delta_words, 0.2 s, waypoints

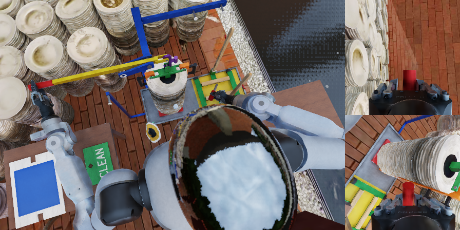R 206 922 323, -41 79 46, -64 -61 47, 24. L -600 781 324, -47 -2 88, 3 -100 0, 38. Camera 1474, 0 97 23, 100 0 0

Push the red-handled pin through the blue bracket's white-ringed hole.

R left 35 up 10 away 2 tipaway 2 ccw 3 tipleft 3 close 24 L right 4 down 43 near 4 tipnear 3 ccw 1 tipright 3 close 4
